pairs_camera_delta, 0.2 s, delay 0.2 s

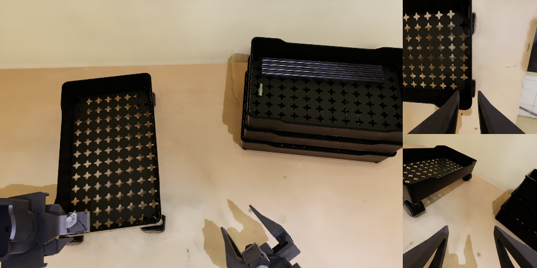R 66 152 555, -47 -63 62, 78 -62 -3, 59. L -223 159 531, 28 27 92, 12 94 -31, 23. Camera 692, -1 -43 -90

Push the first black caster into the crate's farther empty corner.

R: position x=+0 y=+0 z=+0 grip=+2 | L: position x=+0 y=+3 z=+1 rotation rx=-0.4 ry=-0.1 rz=-0.7 grip=+2
